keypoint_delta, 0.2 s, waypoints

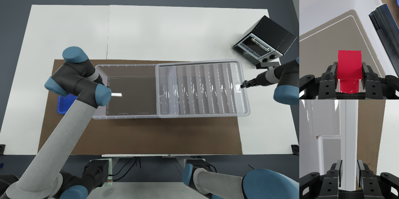R 630 622 198, 7 100 0, 100 -7 3, 20. L -281 649 166, 1 97 -26, -91 12 41, 29. Camera 863, 2 99 17, 100 -2 0

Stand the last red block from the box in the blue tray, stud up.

R500500500519499500480502499 L430429439534503537478512554
